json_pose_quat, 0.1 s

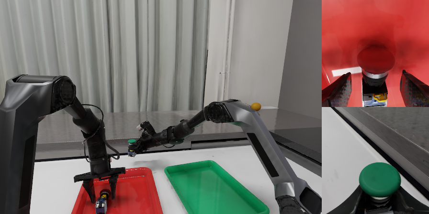R 488 66 94, 52 77 -38, 83 -56 0, 26. L 256 174 32, -26 -7 -96, -7 -99 9, 57. Camera -266 91 434, 96 -20 -21, -20 -98 0
{"right": {"position": [0.488, 0.066, 0.094], "rotation": [0.262, -0.732, -0.390, -0.494], "gripper": 0.026}, "left": {"position": [0.256, 0.174, 0.032], "rotation": [0.042, 0.990, -0.039, -0.129], "gripper": 0.057}}

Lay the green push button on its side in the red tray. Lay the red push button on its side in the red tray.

{"right": {"rotation": [0.262, -0.731, -0.390, -0.494], "gripper": 0.000}, "left": {"position": [0.258, 0.174, 0.033], "rotation": [0.046, 0.990, -0.039, -0.124], "gripper": 0.058}}
